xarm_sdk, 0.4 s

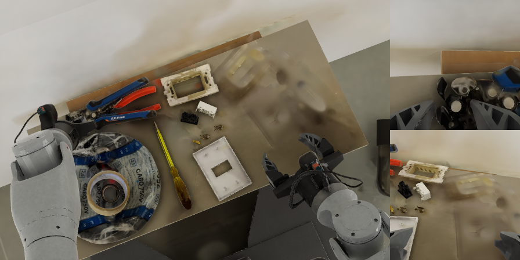R 261 -213 140, 81 11 -58, 15 -99 3, 79. L 503 187 28, 45 -20 -87, -6 -98 19, 32. Camera 119 40 1276, 21 -8 -97, -36 -93 0
right.set_servo_cartesian([260.7, -213.5, 139.8, 177.4, -54.4, 10.7])
right.set_gripper_position(850)
left.set_servo_cartesian([503.4, 186.8, 27.6, 167.7, -27.1, 2.2])
left.set_gripper_position(341)

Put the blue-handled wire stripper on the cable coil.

left.set_servo_cartesian([502.9, 186.5, 31.3, 167.7, -27.2, 2.3])
left.set_gripper_position(0)
